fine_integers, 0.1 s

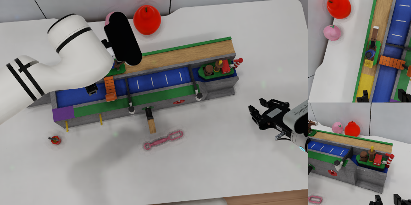R 325 -237 147, 62 30 -73, 43 -90 -1, 29. L 432 180 217, 23 17 -96, -91 -31 -27, 60. Camera 165 48 932, 25 -3 -97, -12 -99 0
32500,-23663,14737,-27029,-6059,-10759,2902,43241,17976,21680,-23397,16596,-1293,6016

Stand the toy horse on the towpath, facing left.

31729,-25139,15390,-27769,-6302,-9523,2829,44807,14766,21590,-22391,17638,-700,6086
